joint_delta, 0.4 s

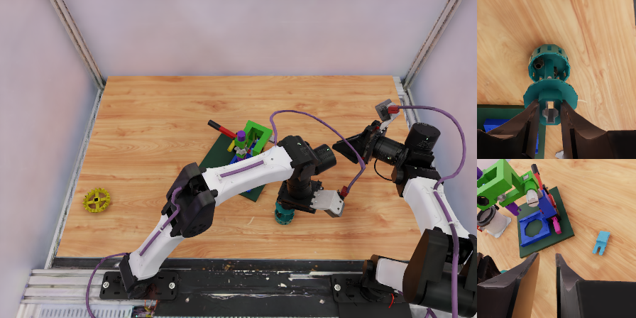R joints -13 70 40 7 -64 4, 322 -223 215, 60 78 -17, 68 -61 -40, 19. L joints -63 130 120 -73 11 50, 201 -97 100, -11 -19 -98, -91 41 2, 22. Camera -172 22 954, 52 2 -86, 1 -100 -2

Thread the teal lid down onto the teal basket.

R500499498500500500499 L502494502501513511487
